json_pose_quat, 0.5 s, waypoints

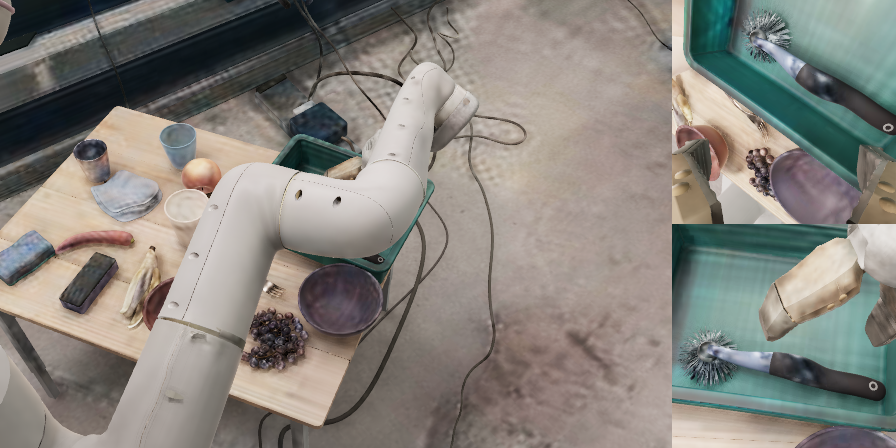R 665 -210 161, -24 46 -85, 22 -83 -51, 150. Camera -187 -463 1133, 62 20 -76, 32 -95 1
{"arm": {"position": [0.665, -0.210, 0.161], "rotation": [0.254, -0.953, -0.137, 0.091], "gripper": 0.150}}

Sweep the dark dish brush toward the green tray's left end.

{"arm": {"position": [0.688, -0.172, 0.123], "rotation": [0.245, -0.883, -0.400, -0.029]}}
